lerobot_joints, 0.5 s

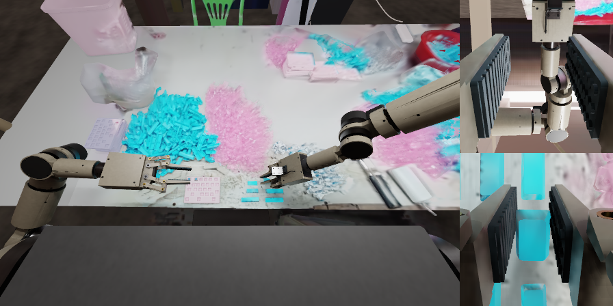R joints 15 82 118 97 -67 0 -29, 323 -127 54, 0 48 -88, 100 1 0, 17. L joints 53 71 -62 -107 91 -67 50, 290 122 235, 1 -97 -25, 100 1 0, 29. Base. Head 0 66. Camera 173 2 639, 41 0 -91, 0 -100 -1
{"right_j1.pos": 14.5, "right_j2.pos": 82.2, "right_j3.pos": 118.0, "right_j4.pos": 96.6, "right_j5.pos": -66.8, "right_j6.pos": 0.0, "right_j7.pos": -29.2, "right_grip.pos": 22, "left_j1.pos": 53.2, "left_j2.pos": 71.4, "left_j3.pos": -62.1, "left_j4.pos": -106.8, "left_j5.pos": 91.5, "left_j6.pos": -67.4, "left_j7.pos": 49.8, "left_grip.pos": 39, "forward.pos": 0.0, "left.pos": 0.0, "turn_left.pos": 0.0, "pan.pos": 0.0, "tilt.pos": 65.9}

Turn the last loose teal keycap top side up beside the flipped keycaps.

{"right_j1.pos": 18.0, "right_j2.pos": 91.4, "right_j3.pos": 117.1, "right_j4.pos": 92.1, "right_j5.pos": -60.8, "right_j6.pos": 8.3, "right_j7.pos": -25.4, "right_grip.pos": 15, "left_j1.pos": 53.2, "left_j2.pos": 71.4, "left_j3.pos": -62.1, "left_j4.pos": -106.8, "left_j5.pos": 91.5, "left_j6.pos": -67.4, "left_j7.pos": 49.8, "left_grip.pos": 41, "forward.pos": 0.0, "left.pos": 0.0, "turn_left.pos": -0.1, "pan.pos": 0.0, "tilt.pos": 66.0}
